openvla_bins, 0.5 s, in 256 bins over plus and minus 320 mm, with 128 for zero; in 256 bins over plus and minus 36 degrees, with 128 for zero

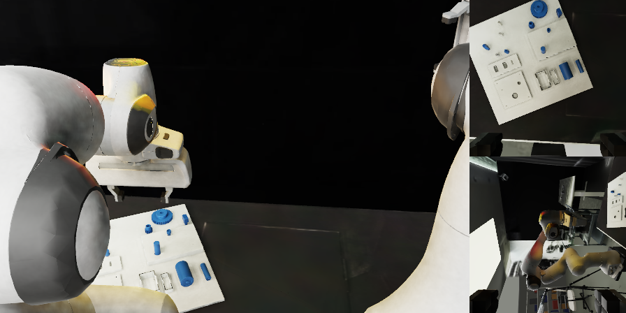R 370 -198 795, -92 29 -25, 10 82 57, 78. L -186 80 910, -1 84 54, 100 3 -3, 78. Camera 880, 0 -84 -54

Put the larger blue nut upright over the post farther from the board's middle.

128 128 128 128 128 128 255 120 126 170 129 108 115 255
